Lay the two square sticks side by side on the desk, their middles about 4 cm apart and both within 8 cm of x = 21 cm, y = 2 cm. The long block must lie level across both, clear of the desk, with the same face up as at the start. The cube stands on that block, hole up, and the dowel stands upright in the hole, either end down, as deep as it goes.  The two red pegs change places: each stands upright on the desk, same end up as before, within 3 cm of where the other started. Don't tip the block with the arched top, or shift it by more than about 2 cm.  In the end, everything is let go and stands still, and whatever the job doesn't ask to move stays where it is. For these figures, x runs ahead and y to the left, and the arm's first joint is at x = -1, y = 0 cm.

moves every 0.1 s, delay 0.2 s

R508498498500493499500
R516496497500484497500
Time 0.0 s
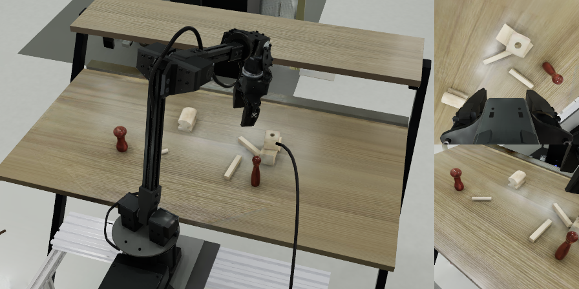C541 R516684482485599503476494597051

R517497497500482497500
R515499497500483497500
R512500498500483497500
R511500498500482497500
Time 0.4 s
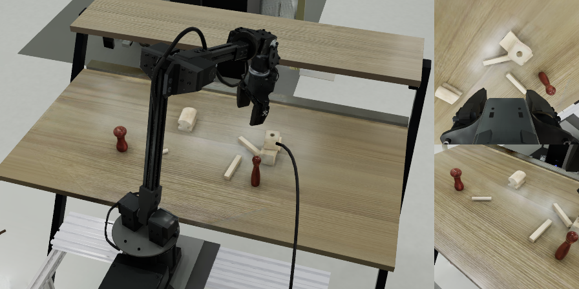C541 R520683482486599502458492591051

R512500499501482496500
R513501501502482495500
R513501501502482496500
R512502500501482496500
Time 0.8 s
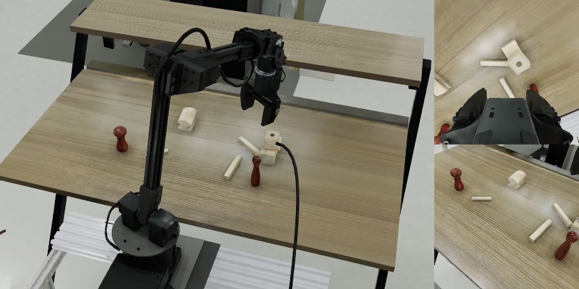C541 R524683482488599500437492577051

R512502499501483496500
R511502500501482496500
R512503500501482496500
R511504499501483496500
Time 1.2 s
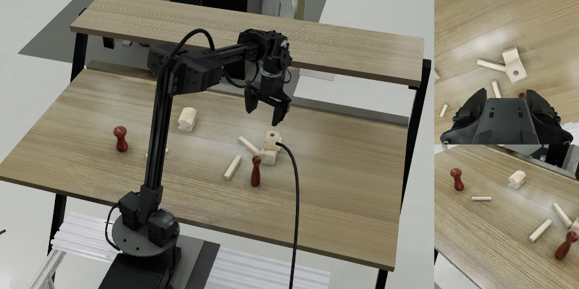C541 R527683483490600500419492559051

R509508497500482497500
R507510496498483498500
R505508496498489499500
R504507498500491498500
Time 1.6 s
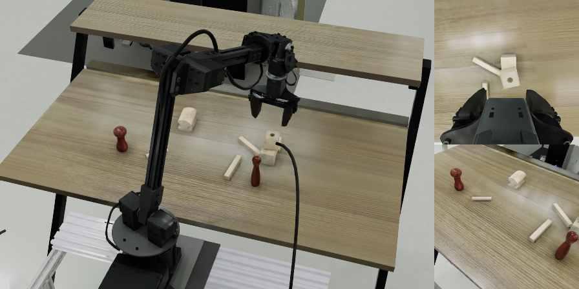C541 R530685483493600500407493537051

R504507500501490497500
R504508499500490497500
R503506499499493498500
R501506500499497499500
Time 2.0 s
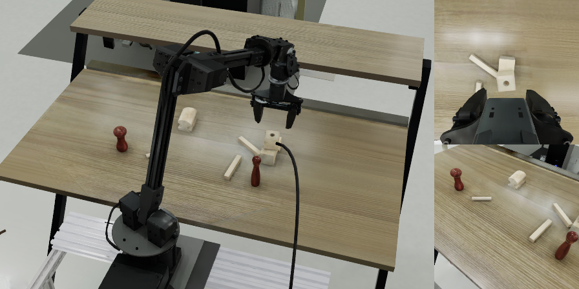C541 R531687484495600500403495525051

R500507501
R500506501
R500503501
hold
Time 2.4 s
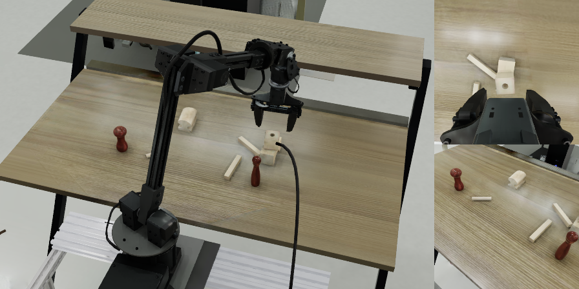C541 R532689484495600500403495523051

hold
hold
R498508501500497498500
R496513501500496498500
R494514500499496499500
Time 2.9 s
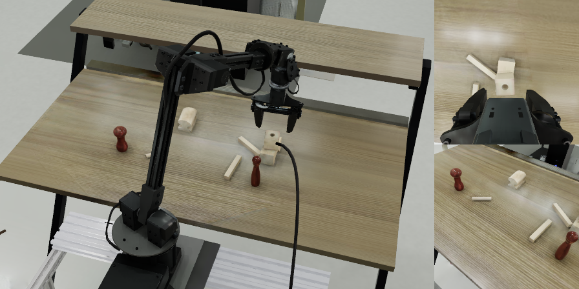C541 R532690484495600500403495522051

R494511501499496500500
R496506502499497500500
R498505502
R500506501
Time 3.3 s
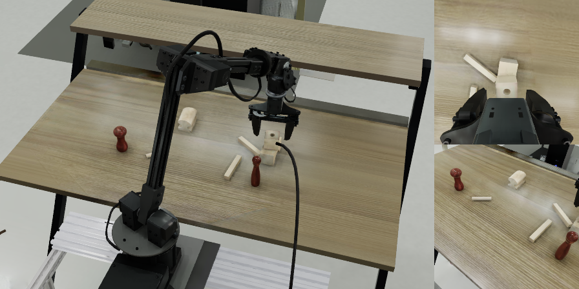C541 R531694483496600499402496520051

R500508501501499499500
R500509500
R499508500
R500505500500499499464
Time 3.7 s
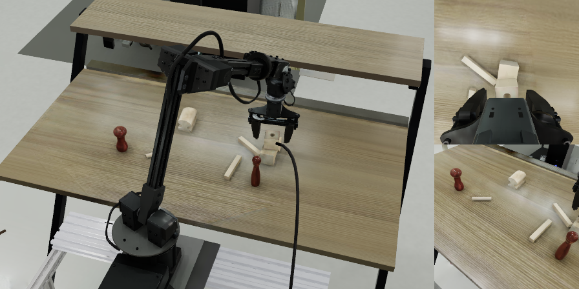C541 R531697484497600500402497520051

R500502500500499499464
R499500500500499500477
R499500500500499500486
R500500500500499500486
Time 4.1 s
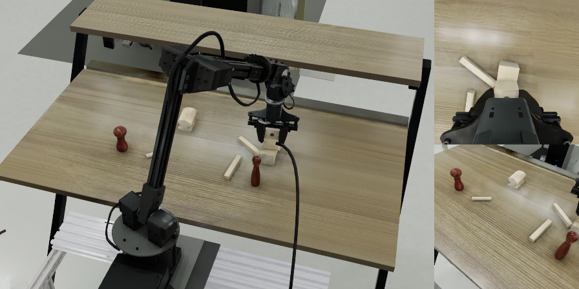C541 R531698484497600500402497520029

R500500500500499500486
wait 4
R501476501502501498490
R503451502504502496490
R492448491503508497490
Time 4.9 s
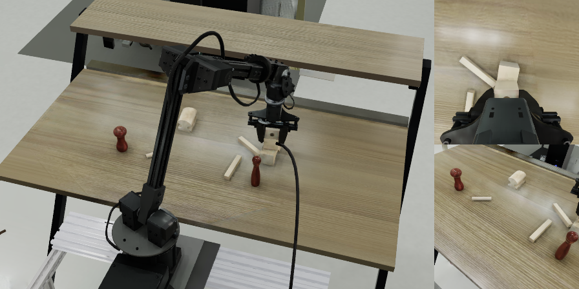C541 R531698483496600499402496519029

R481457481502513498490
R476474474500515500490
R476485473500516500490
R484491481500511500490
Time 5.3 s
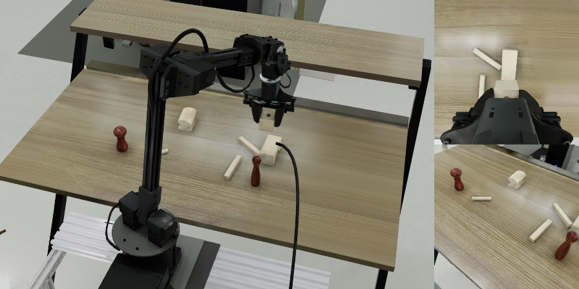C541 R527682479498600502405498532029

R485495483501511499490
R481500479502515498490
R478504475502517498490
R478507474501517499490
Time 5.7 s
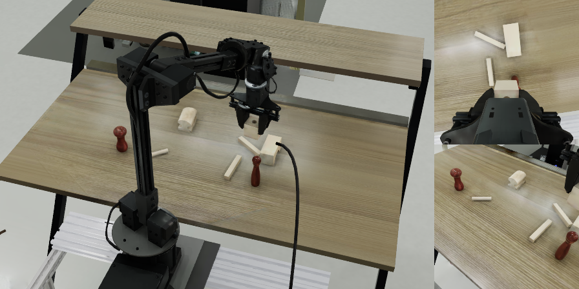C541 R519680469497600502413497550029

R480513476500516500490
R481519478500516500490
R488513486500510499490
R490517490500510500490
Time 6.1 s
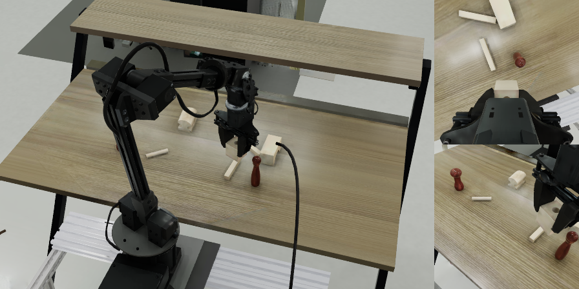C541 R511685458497600502429497570029

R490523492500512501490
R488525491498511503490
R492517494499507502490
R497515496500504501490
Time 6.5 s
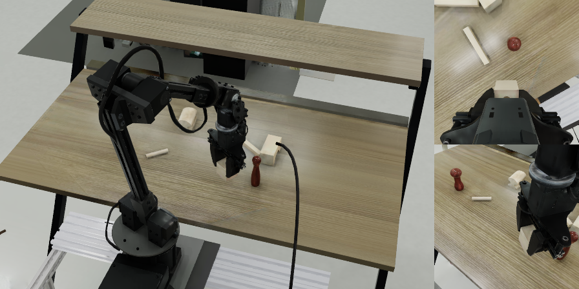C541 R507694453497600501442497581029

R500514498500504499490
R501514498500504500490
R500512498500503500490
R501509498
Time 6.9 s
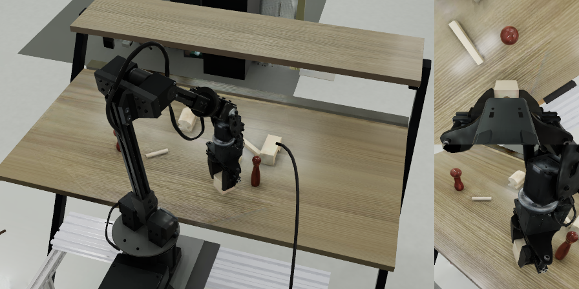C541 R506699452497600501444498583029

R501508499500503500490
R501507499500503500490
R501507499501501499490
R500507500501499499490
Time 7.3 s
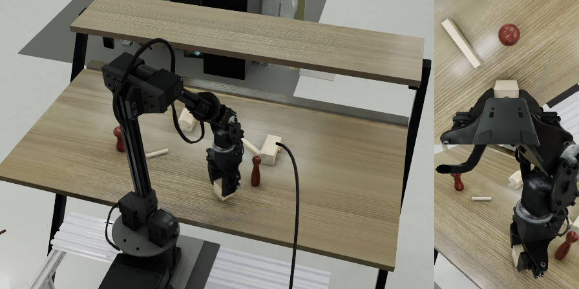C541 R506703452498600501445498584029

R500505500
R500502500
hold
hold
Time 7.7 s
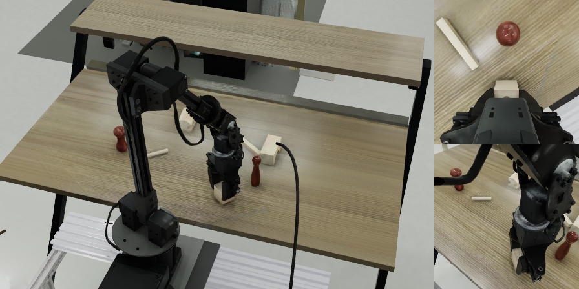C541 R506705452498600502445498584029

hold
R501500500500501500516
R500500500500501500516
R500500500500500500512
hold
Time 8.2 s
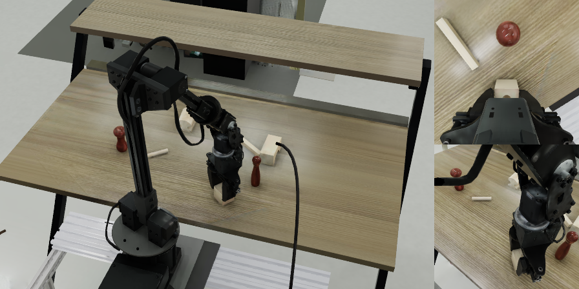C541 R506705452498600502445498584037

hold
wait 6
R503481504502499497500
R505461509504499495500
R504453509504496496500
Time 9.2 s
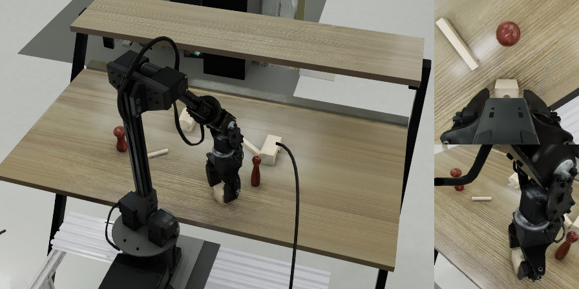C541 R506704451497600501445498584044

R503454508502492498500
R502469514498487500500
R504481521497484501500
R502493526497483503500
